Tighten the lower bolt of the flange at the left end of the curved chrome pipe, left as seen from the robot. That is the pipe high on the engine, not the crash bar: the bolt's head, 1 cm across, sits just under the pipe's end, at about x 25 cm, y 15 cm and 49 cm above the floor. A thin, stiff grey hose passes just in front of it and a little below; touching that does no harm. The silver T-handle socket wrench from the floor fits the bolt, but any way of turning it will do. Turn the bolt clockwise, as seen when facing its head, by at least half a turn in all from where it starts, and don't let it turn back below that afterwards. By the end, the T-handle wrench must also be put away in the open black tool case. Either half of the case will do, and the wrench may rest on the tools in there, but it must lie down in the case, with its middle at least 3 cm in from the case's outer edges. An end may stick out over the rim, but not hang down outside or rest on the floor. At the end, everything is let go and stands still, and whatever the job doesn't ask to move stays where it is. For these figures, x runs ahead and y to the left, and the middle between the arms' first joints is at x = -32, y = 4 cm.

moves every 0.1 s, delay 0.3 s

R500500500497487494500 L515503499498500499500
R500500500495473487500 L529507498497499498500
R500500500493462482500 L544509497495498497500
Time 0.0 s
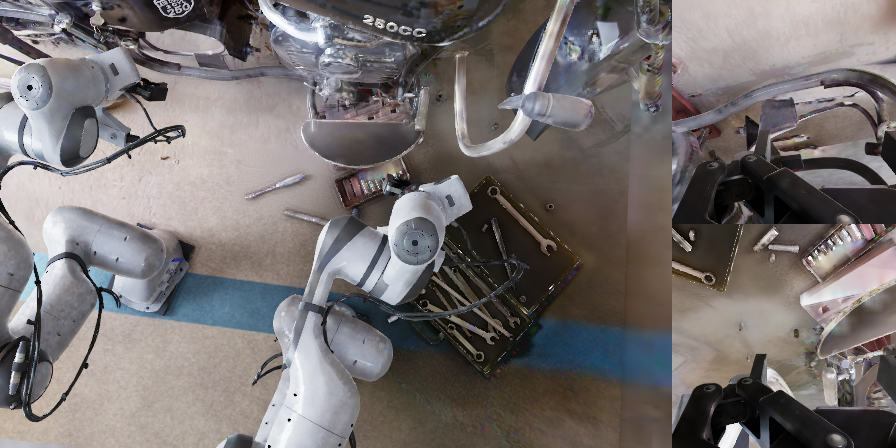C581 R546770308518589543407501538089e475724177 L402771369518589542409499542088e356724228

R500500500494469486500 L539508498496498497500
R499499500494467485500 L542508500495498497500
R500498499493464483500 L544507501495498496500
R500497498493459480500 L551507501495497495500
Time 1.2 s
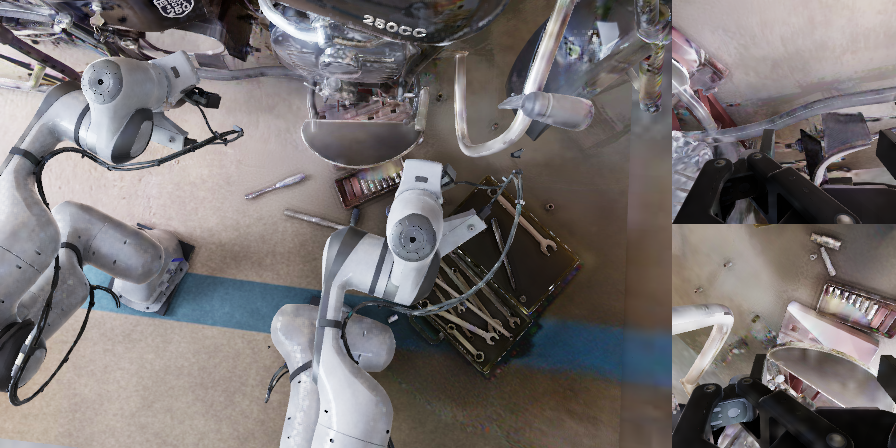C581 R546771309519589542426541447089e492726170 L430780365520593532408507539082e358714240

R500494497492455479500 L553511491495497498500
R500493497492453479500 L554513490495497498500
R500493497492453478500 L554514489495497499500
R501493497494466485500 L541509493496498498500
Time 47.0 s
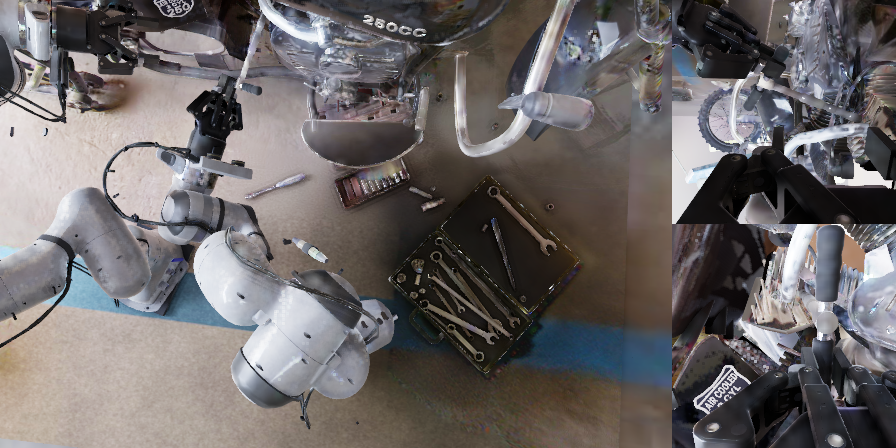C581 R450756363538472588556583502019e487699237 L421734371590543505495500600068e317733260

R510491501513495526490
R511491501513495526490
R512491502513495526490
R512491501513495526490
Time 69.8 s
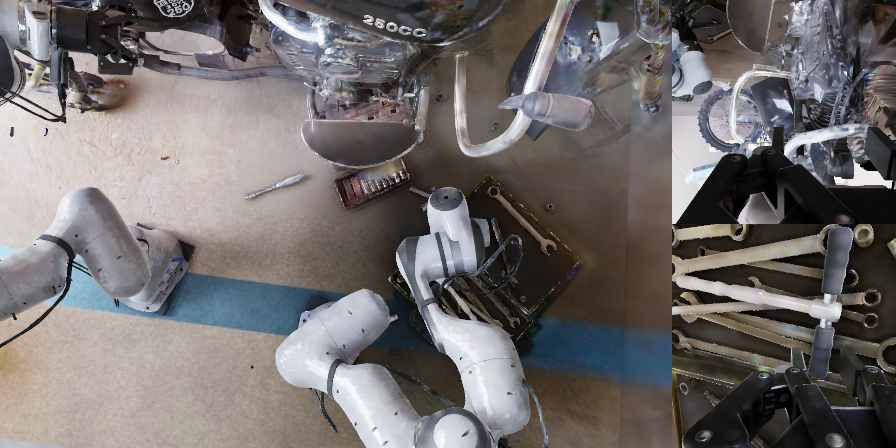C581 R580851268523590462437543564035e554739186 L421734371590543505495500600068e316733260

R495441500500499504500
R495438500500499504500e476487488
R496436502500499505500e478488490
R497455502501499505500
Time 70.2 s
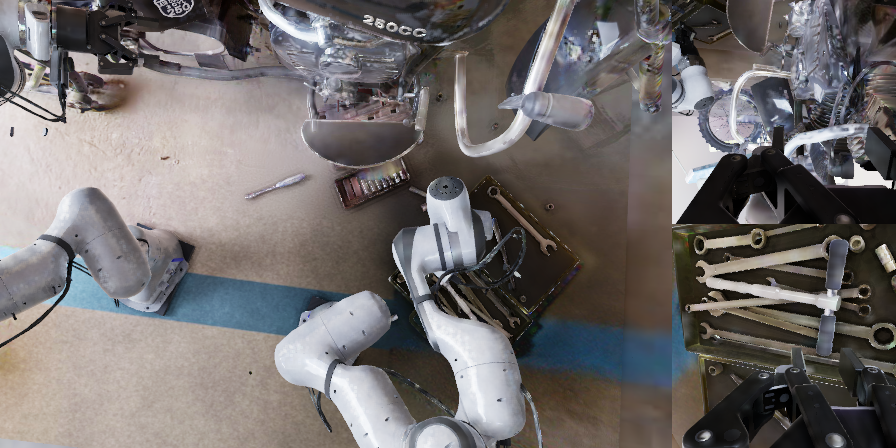C581 R578835270525589461439545565035e549735185 L421734371590543505495500600068e316733260

R498474502501498505500
R498491501500498506500
R497498500500499506500
R497499501500499506500
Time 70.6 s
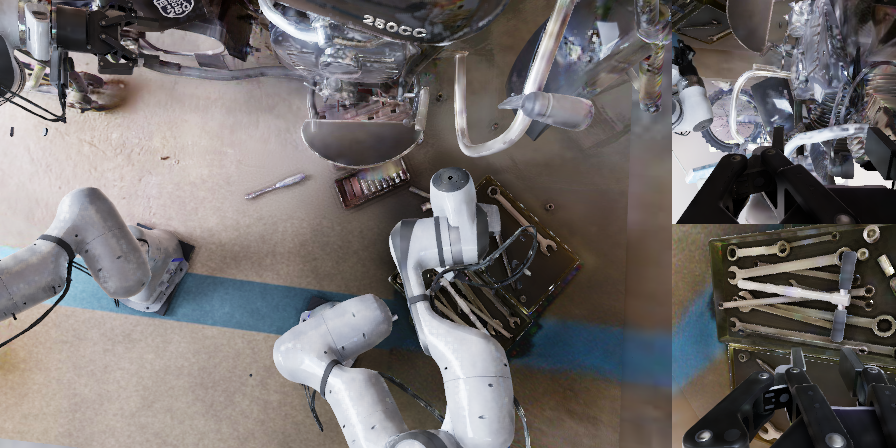C581 R577818271525589461439546565035e543731182 L421734371590543505495500600068e316733260

R498499502501499506500
R499499502501499505500
R500500501501499503500
hold
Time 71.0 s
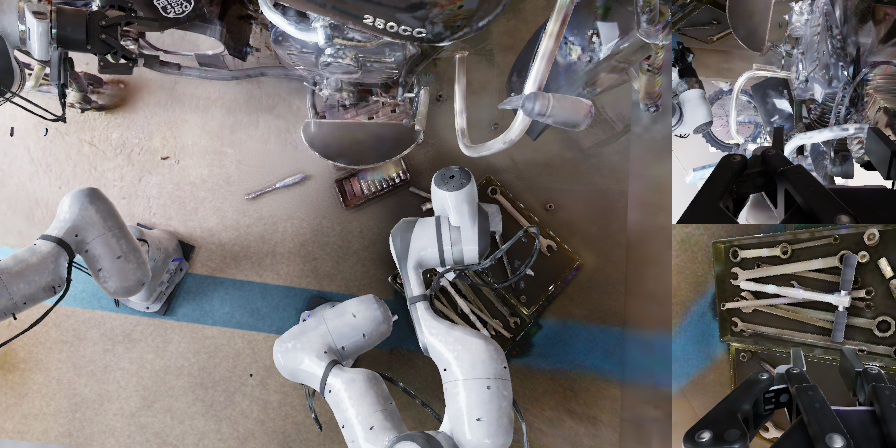C581 R577817270524589461438545565035e542731182 L421734371590543505495500600068e316733260

R499502501
R499502501
hold
hold
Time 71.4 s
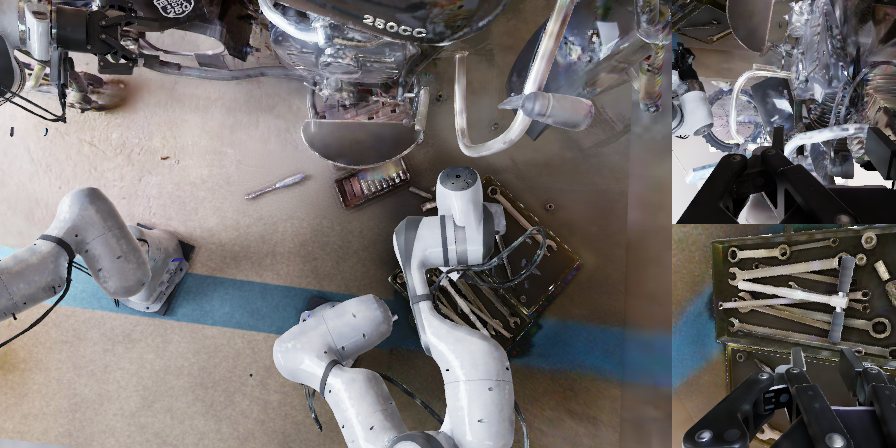C581 R577816271522590462436543564035e542731182 L421734371590543505495500600068e316733260

hold
hold
hold
hold
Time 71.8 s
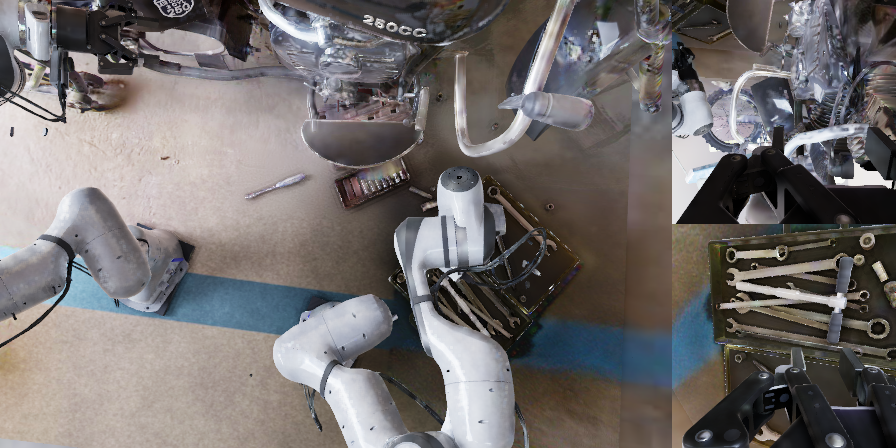C581 R577817271521590462436542564035e543731182 L421734371590543505495500600068e316733260

hold
hold
hold
hold
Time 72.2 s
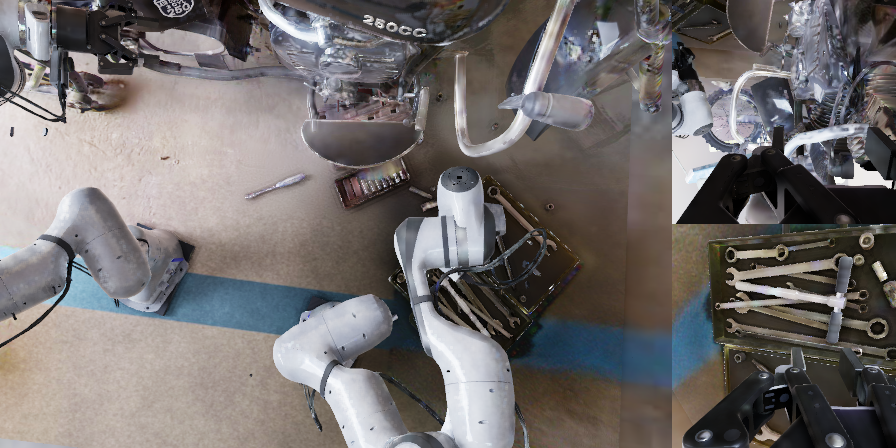C581 R577817271521590462436542564035e543731182 L421734371590543505495500600068e316733260

hold
hold
hold
hold
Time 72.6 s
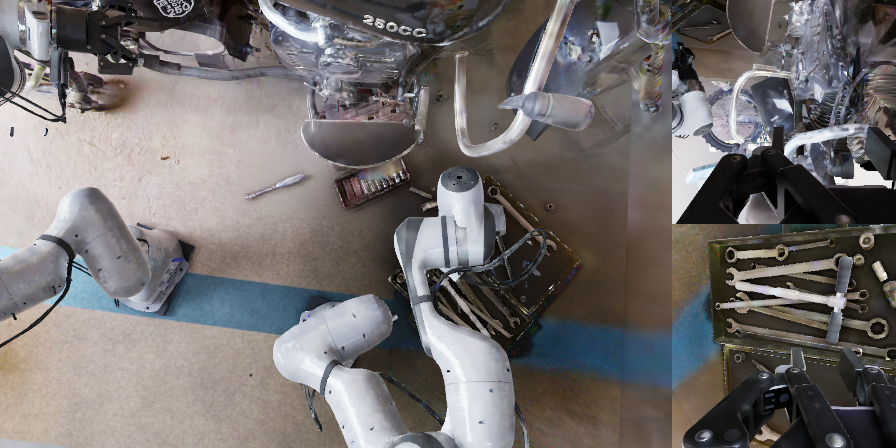C581 R577817271521590462436542564035e543731182 L421734371590543505495500600068e316733260

hold
hold
hold
hold
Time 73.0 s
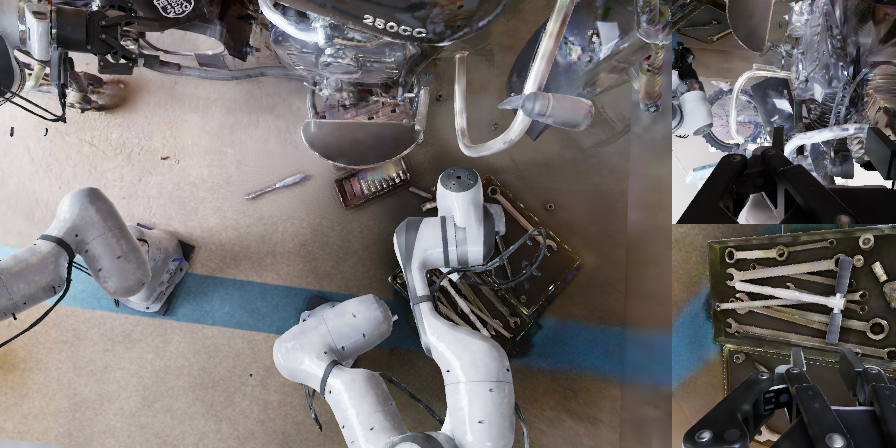C581 R577817271521590462436542564035e543731182 L421734371590543505495500600068e316733260

done
